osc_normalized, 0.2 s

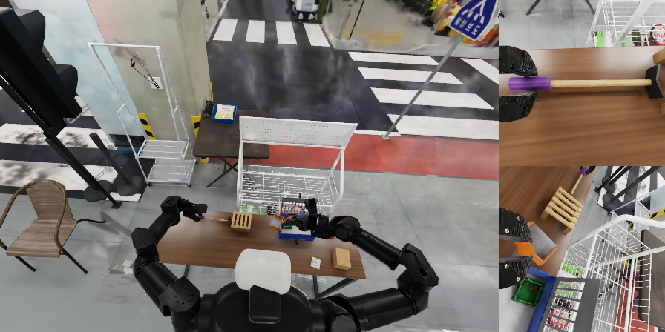R 456 -173 258, 48 46 -75, 44 -86 -25, 17. L 543 362 49, 18 -24 -96, -98 8 -20, 20. Camera -51 58 1303, 64 0 -77, 4 -100 3

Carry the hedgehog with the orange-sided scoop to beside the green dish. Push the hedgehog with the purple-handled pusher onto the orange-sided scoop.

[0.139, 0.247, -0.047, -0.011, -0.008, 0.184, 1.00, 0.000, 0.000, 0.000, 0.000, 0.000, 0.000, 1.00]
